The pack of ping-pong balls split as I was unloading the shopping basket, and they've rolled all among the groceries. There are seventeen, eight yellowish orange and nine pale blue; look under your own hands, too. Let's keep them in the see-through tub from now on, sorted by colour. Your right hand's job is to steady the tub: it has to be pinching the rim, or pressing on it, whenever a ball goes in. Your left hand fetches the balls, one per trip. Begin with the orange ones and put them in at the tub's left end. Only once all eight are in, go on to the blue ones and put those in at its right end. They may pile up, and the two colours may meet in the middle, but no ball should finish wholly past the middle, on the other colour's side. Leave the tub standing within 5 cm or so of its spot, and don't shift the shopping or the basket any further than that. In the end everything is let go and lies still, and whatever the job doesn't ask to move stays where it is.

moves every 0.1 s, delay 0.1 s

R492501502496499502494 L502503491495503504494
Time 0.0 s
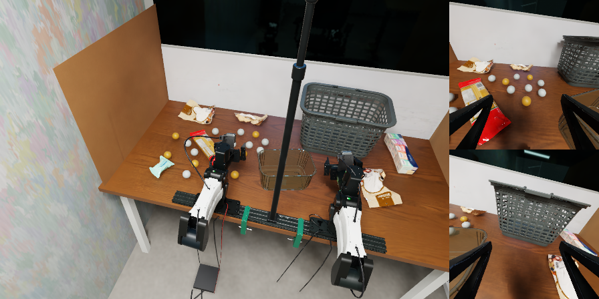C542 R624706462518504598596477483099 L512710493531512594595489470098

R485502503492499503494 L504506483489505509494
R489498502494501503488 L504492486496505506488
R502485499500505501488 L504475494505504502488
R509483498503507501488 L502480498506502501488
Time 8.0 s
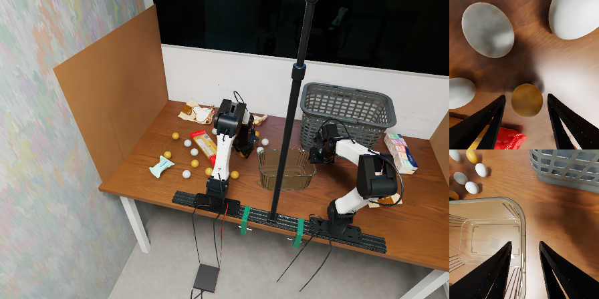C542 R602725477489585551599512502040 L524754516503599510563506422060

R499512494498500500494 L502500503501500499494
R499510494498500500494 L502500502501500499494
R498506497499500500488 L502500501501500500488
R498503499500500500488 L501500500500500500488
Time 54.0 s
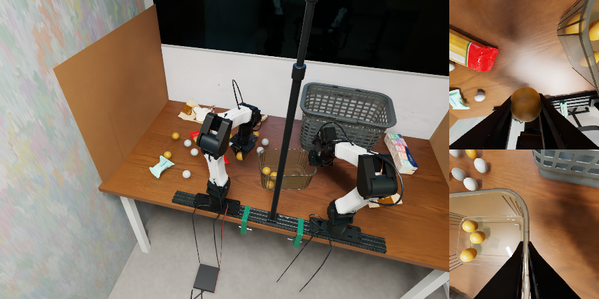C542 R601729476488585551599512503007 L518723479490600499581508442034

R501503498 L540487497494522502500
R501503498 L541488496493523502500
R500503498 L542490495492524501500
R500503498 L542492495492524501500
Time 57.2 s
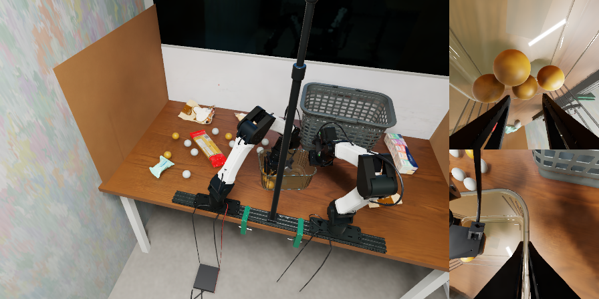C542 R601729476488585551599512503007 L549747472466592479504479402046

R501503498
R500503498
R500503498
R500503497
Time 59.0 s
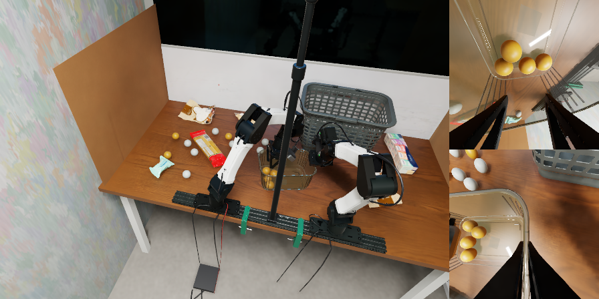C542 R601729476488585551599512503007 L552732476468593480505481402053

R500503498 L496454539515481480500
R500503498 L496466542514482481500
R500503498 L496475543513482481500
R500503497 L495484542512483481500
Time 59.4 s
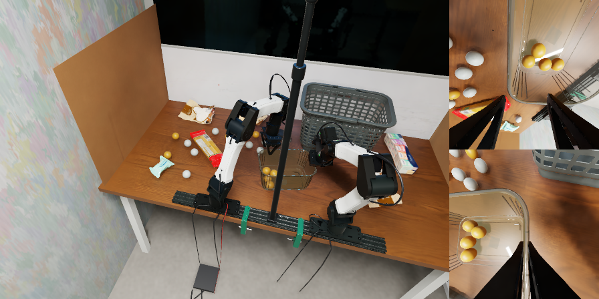C542 R601729476488585551599512503007 L550720491490599492521495402060

R500503498 L493490538510483482500
R501503498 L491496534509484483500
R501503498 L492499533508484483500
R500503498 L492499533508484483500
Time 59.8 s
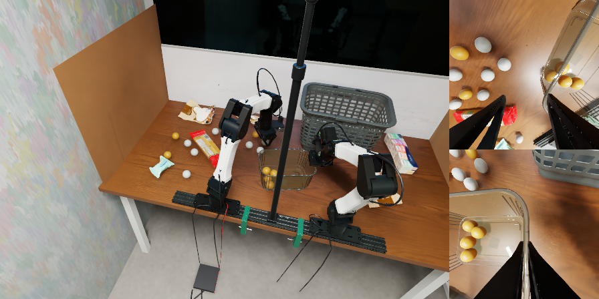C542 R601729476488585551599512503007 L549721505506600504534502406060

R500503498 L492498534509484482500
R500503498 L492498534509484483500
R500503497 L492498533508484483500
R500503498 L492497533506486485500
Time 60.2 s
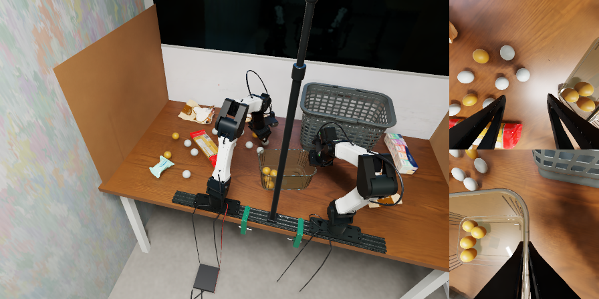C542 R601729476488585551599512503007 L546727520521596520550507414060

R500503498 L491498534504489487500
R501503498 L492502535502492490500
R501503498 L493510536499495494500
R500503498 L495511539499497495500
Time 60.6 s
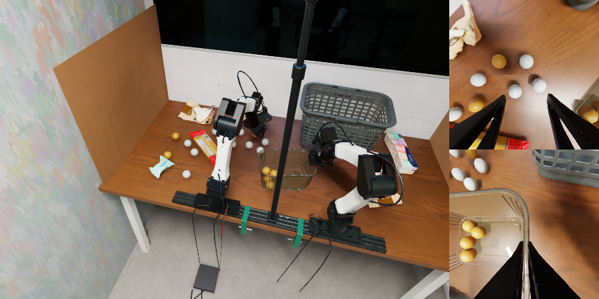C542 R601729476488585551599512503007 L543730531528592527560506420060

R500503498 L497506541502499495500
R500503498 L498498530503500496500
R500503498 L499499526503501496500
R500503498 L500499525503501496500
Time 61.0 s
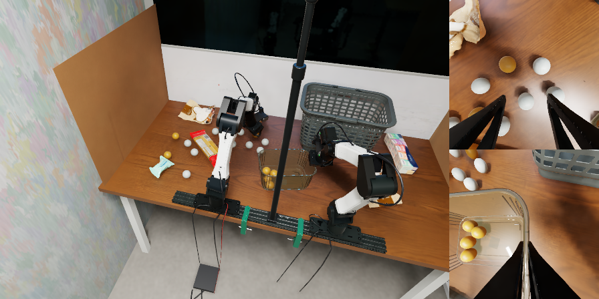C542 R601729476488585551599512503007 L541736539528592526562503421060

R501503498 L499500523502500496500
R501503498 L498501520502500497500
R500503498 L499499519502500497500
R500503498 L500498518503500497500
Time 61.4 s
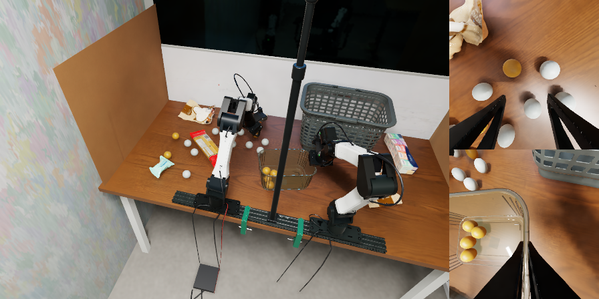C542 R601729476488585551599512503007 L541739544528592526561503421060

R500503498 L499497516503500497500
R500503498 L499497514502500497500
R500503498 L499496515502500497500
R500503498 L499497515503500496500
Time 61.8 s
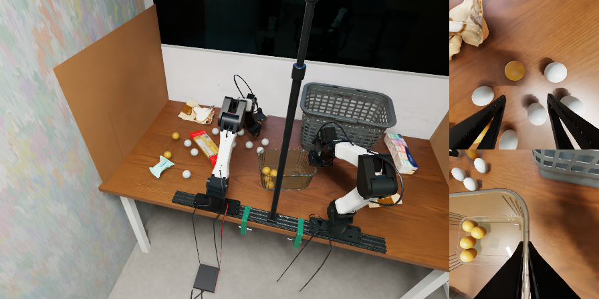C542 R601729476488585551599512503007 L541741546528592526561503421060

R501503498 L499498514503500496500
R501503498 L499496512502499497500
R500503498 L499496508
R500503498 L500494508501499497500
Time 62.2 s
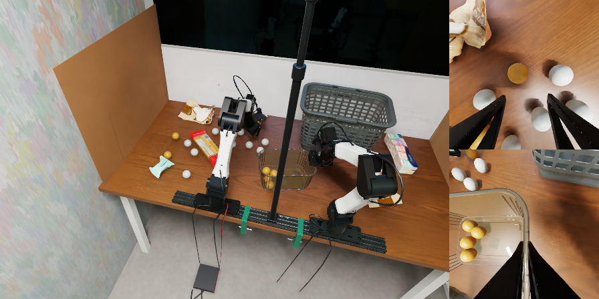C542 R601729476488585551599512503007 L541743548529592527561504421060

R500503498 L500491509502499497500
R500503498 L500491509502499497500
R500503498 L500492509502499497500
R500503498 L500493507
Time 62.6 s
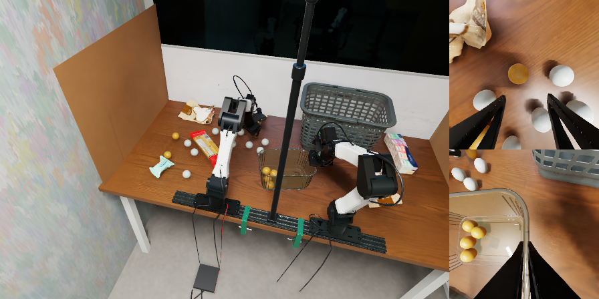C542 R601729476488585551599512503007 L541743549529592527561504421060

R500503498 L500496504
R501503498 L501498502
R501503498
R500503498
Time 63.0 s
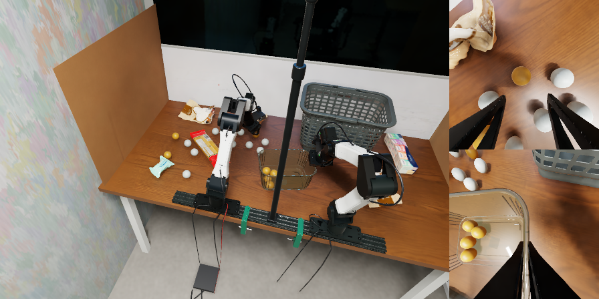C542 R601729476488585551599512503007 L541741550531591528561504421060

R500503497
R500503498
R500503498
R500503498 L502507507
R500503497 L505514514
R501503498 L504513511
R501503498 L504515508
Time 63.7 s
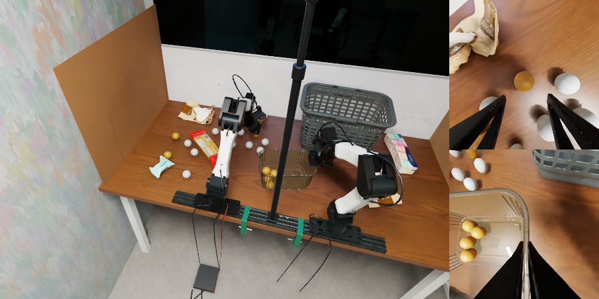C542 R601729476488585551599512503007 L542744553531590529561504421060

R500503498 L504512508
R500503498 L505509507
R500503498 L504511504
R500503498 L505510503
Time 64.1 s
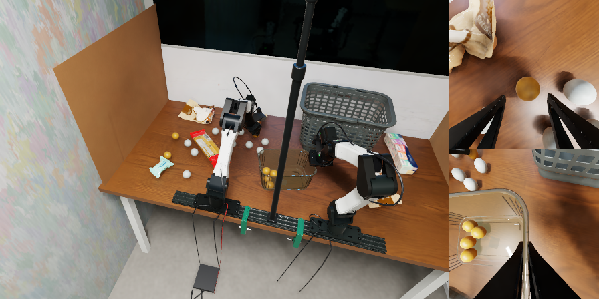C542 R601729476488585551599512503007 L543748556531591528561503421060

R500503498 L505509503
R500503498 L505507501
R501503498 L505506501
R501503498 L506506502
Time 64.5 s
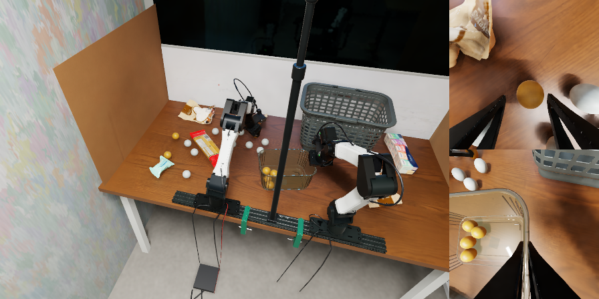C542 R601729476488585551599512503007 L543751557531591528562503421060

R500503498 L506508502
R500503498 L505507500
R500503498 L504505499
R500503498 L503502499
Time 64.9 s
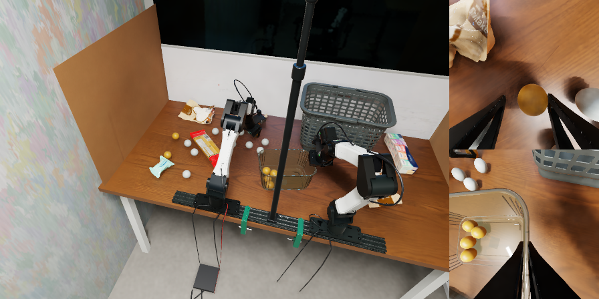C542 R601729476488585551599512503007 L543753558531591528562503422060

R500503498 L503501499
R501503498 L503501498
R501503498 L503502498500501501494
R500503498 L503502498499501501494
R500503498 L503502498499501501488
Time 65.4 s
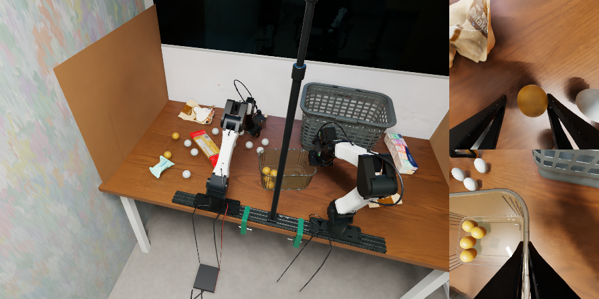C542 R601729476488585551599512503007 L543753559531590529562503422058

R500503498 L502502498500500501488
R500503498 L500501498500500501488
R500503498 L499501498499500501488
R501503498 L498502498499500501488
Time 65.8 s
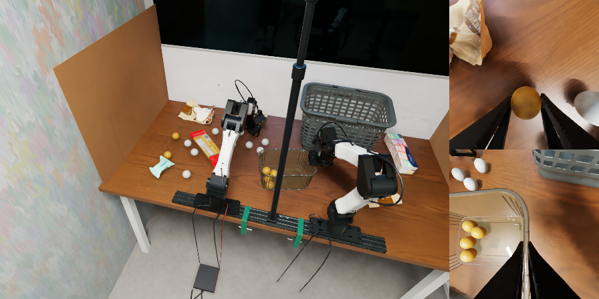C542 R601729476488585551599512503007 L545753559531591529562503421038

R501503498 L499501499500500500488
R500503498 L499501499500500500488
R500503498 L499501499499500500494
R500503497 L499501499499500500494
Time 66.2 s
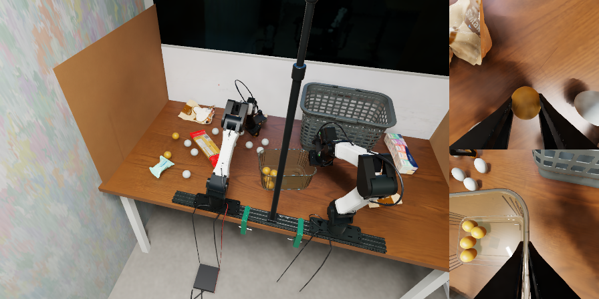C542 R601729476488585551599512503007 L545753559531591528562503421033

R500503498 L499501499500500500494
R500503498 L499501499500500500504
R501503498 L499501499
R500503498
R500503498 L501485491
R500503498 L502468484
R501503498 L505450471
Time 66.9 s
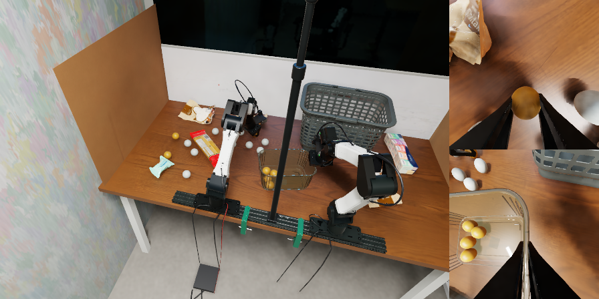C542 R601729476488585551599512503007 L544753557531591527562502421033

R500503498 L511432466503500499500
R500503498 L516424461505502498500
R500503498 L517427456505503499500
R500503498 L514445456502505500500
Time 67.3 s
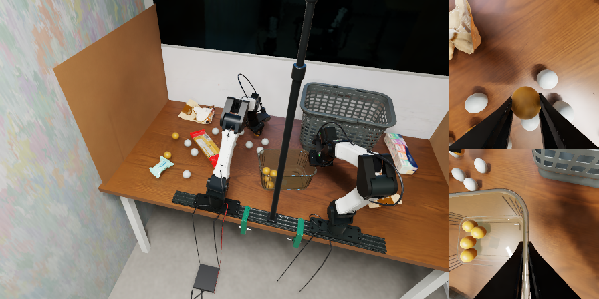C542 R601729476488585551599512503007 L546741546529593523560501420033

R500503498 L511461459500506501500
R501503498 L507472469499505501500
R501503498 L506474469499506502500
R500503498 L508472467499508502500
